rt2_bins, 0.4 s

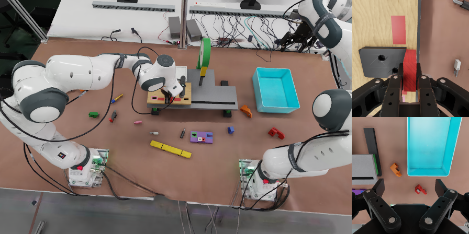R 549 -569 427, -8 -1 -100, 3 -100 0, 88. L 356 54 196, 3 1 -100, -100 -3 -3, 17. Camera -163 -22 1113, 41 2 -91, 7 -100 1

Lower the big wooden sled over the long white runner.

0 128 128 128 128 128 128 0 128 128 120 128 128 128 255
